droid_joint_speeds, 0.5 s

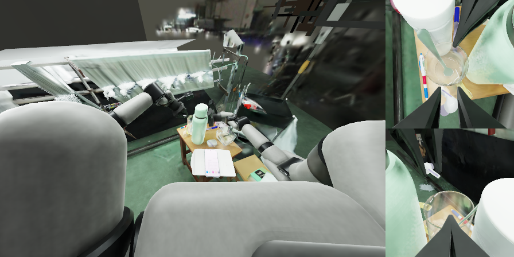R joints -15 25 -20 -92 18 5 -61, 577 7 130, 18 96 -22, 98 -18 2, 0. L joints -35 43 -30 -113 13 52 -55, 562 84 161, 22 -55 -80, -94 -34 -2, 18. Torso joints 300. Base. Camera 63 57 556, 70 -2 -71, -1 -100 2

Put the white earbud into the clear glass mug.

[0.00, 0.00, 0.00, -0.01, 0.00, 0.01, 0.00, 1.00, -0.20, -0.22, -0.16, 0.37, -0.22, -0.23, -0.29, 0.85, 0.000, 0.000, 0.000, -0.002]
